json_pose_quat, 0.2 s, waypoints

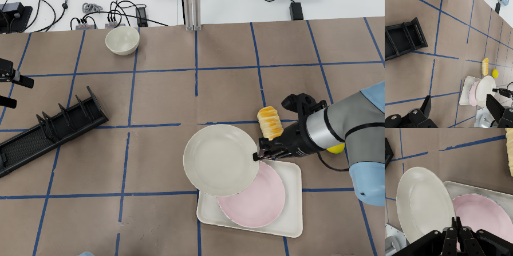R 374 -161 164, 0 53 -85, 0 -85 -53, 4. L 474 367 340, 10 -59 -80, 15 -78 60, 88. Camera 173 -15 785, 42 3 -91, -2 -100 -4
{"right": {"position": [0.374, -0.161, 0.164], "rotation": [0.275, -0.961, 0.000, -0.002], "gripper": 0.004}, "left": {"position": [0.474, 0.367, 0.340], "rotation": [0.317, 0.944, 0.086, 0.026], "gripper": 0.088}}

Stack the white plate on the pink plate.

{"right": {"position": [0.330, -0.230, 0.124], "rotation": [0.265, -0.962, -0.060, 0.016], "gripper": 0.000}, "left": {"position": [0.475, 0.368, 0.340]}}
